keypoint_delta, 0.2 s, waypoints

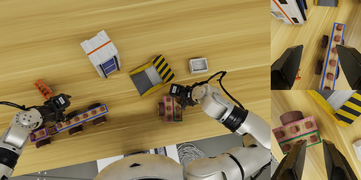R 152 779 131, -29 95 12, 28 -4 96, 24. L -203 733 99, 51 77 38, 58 1 -81, 51. Camera 894, 0 98 20, 100 0 0

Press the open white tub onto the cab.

R517498515488497519508496521 L500500500503500497498500504
